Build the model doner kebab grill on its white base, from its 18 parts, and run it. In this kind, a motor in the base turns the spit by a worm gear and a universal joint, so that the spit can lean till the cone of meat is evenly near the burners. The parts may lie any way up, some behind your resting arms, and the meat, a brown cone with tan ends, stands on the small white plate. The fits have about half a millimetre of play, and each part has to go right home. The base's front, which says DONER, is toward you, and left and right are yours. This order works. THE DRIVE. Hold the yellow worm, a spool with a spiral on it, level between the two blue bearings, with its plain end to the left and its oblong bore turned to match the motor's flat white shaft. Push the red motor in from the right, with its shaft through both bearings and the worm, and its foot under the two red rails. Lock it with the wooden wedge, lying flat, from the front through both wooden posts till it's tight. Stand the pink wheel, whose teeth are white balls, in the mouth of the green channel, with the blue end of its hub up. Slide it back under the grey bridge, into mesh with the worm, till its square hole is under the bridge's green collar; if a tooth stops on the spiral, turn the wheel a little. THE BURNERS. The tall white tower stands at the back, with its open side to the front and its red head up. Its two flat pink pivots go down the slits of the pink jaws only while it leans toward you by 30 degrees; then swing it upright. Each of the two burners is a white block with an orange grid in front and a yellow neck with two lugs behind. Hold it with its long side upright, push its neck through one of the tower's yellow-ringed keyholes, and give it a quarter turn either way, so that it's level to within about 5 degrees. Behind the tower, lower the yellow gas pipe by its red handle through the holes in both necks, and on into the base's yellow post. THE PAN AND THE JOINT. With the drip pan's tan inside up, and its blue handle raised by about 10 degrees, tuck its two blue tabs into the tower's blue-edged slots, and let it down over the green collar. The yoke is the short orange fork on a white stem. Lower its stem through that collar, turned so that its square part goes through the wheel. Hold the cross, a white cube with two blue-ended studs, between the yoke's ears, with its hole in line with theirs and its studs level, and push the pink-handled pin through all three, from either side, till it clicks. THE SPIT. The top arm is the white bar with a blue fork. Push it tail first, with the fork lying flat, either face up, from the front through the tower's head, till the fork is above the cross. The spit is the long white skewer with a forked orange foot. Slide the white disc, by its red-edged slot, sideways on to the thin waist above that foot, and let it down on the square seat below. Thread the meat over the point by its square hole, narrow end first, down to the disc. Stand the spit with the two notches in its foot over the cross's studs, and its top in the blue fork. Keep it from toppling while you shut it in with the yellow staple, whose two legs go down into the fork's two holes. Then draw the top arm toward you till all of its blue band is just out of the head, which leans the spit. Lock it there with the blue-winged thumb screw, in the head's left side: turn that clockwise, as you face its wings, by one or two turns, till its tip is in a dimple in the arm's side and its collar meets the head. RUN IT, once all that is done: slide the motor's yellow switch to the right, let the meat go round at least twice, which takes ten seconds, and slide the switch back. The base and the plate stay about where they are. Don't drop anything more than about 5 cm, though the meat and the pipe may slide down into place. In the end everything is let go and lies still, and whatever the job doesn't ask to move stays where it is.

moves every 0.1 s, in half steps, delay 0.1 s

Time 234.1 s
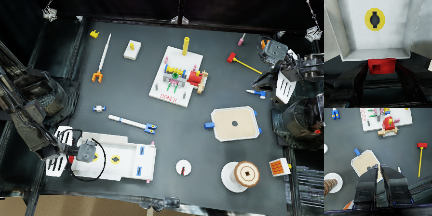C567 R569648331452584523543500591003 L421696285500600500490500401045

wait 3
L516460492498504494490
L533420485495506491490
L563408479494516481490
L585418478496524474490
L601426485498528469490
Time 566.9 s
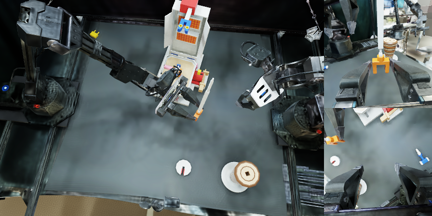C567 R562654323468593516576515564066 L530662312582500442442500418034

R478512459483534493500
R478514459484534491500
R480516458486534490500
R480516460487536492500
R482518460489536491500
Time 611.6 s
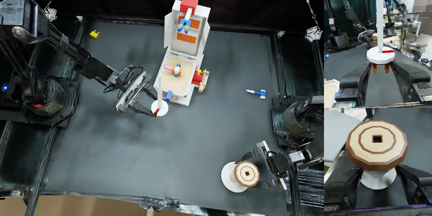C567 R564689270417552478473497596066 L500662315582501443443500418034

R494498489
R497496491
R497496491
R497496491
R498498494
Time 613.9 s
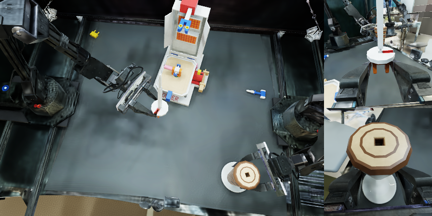C567 R556676267413546482478497598058 L500662315582501443443500418034

R410406496495528516490
R410408501495530516490
R408406510495530516490
R412402515496530514490
R415398524496532514490
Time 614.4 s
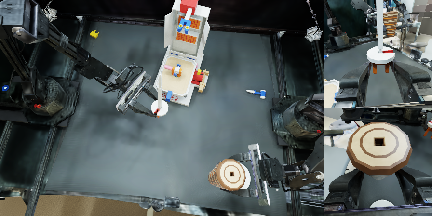C567 R538657266407536500499498600058 L500662315582501443443500418034

R418396527494530513490
R422394537493530511490
R424394544494530508490
R430392551494532508490
R434392554494530506490
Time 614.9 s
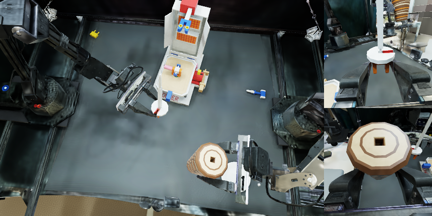C567 R521637273407530520521501598058 L500662315582501443443500418034

R439392563495530504490
R441398570494530500490
R446400579492530496490
R450402584494528494490
R456406589493526492490
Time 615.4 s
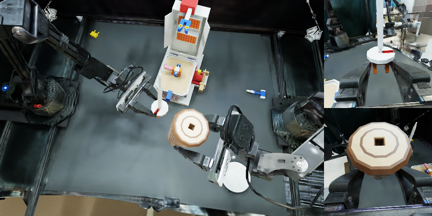C567 R508617287414533539542501591058 L500662315582501443443500418034

R462408593492524490490
R469408595490518489490
R471410596489514487490
R479408594490508489490
R483408588489502491490
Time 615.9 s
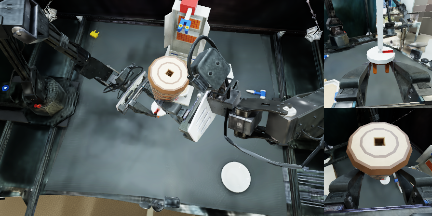C567 R501601307426546549555498584058 L500662315582501443443500418034

R492438558491500499490
R498468530495500504490
R499490509
R499492503
R499496504
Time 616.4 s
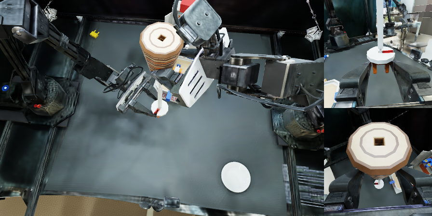C567 R499595316429551548555499583058 L500662315582501443443500418034

R501496508
R504494511499500503490
R504486511
R506480511
R505480509
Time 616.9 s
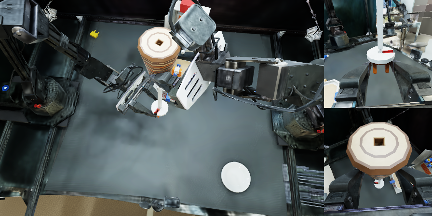C567 R498598316429552547555499584058 L500662315582501443443500418034

R504478507500500506490
R505478509502500506490
R506482506
R506480506
R506486504
R503496501
hold
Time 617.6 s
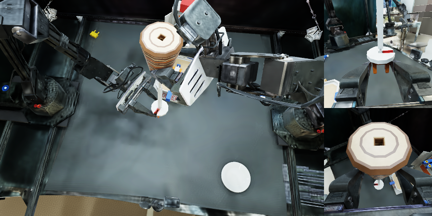C567 R498595317428551547555500584058 L500662315582501443443500418034

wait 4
R500506500
R497512499
R499508498
R498508501
R500510500
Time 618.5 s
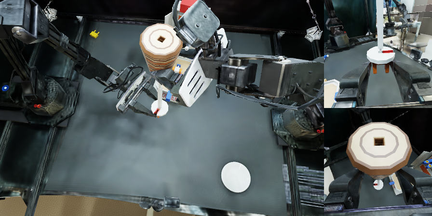C567 R498596317428550547554499584058 L500662315582501443443500418034

R499508498
R500504500
hold
hold
hold
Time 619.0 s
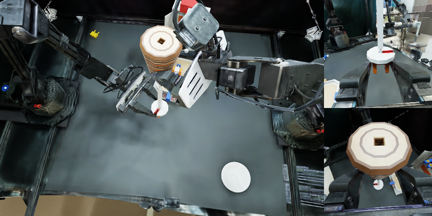C567 R498598317428550547554499584058 L500662315582501443443500418034

R500502500
hold
R499504498
R500506500
R499506498
R499506498
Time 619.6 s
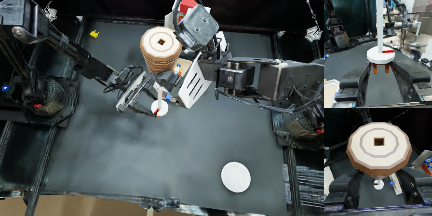C567 R498598317428550547555500584058 L500662315582501443443500418034

R499510498
R499510498
R499510498
R499510498
R500514500
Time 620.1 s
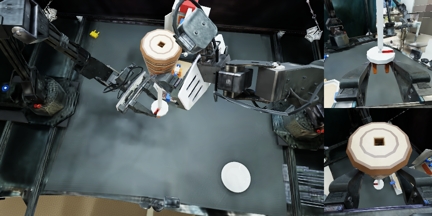C567 R498600317428550547555500584058 L500662315582501443443500418034

R499510498
R500510500
R499512498
R500512500
R499508498
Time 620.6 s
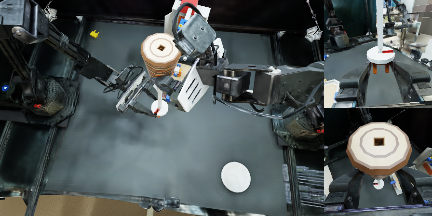C567 R498603317428550547555500584058 L500662315582501443443500418034

R499510498
R499512498
R499512498
R499512498
R499512498
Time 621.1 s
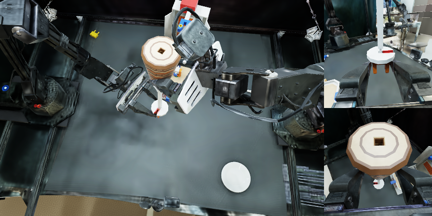C567 R498605317428550547555500584058 L500662315582501443443500418034

R500510500
R499512498
R499510498
R499510498
R500510500
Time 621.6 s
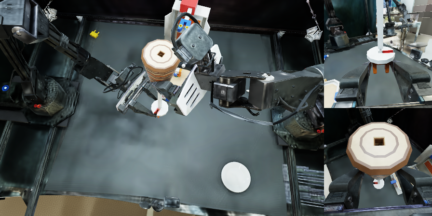C567 R498607317428550547555500584058 L500662315582501443443500418034

R499514498
R499510498
R499510498
R499514498
R501512497
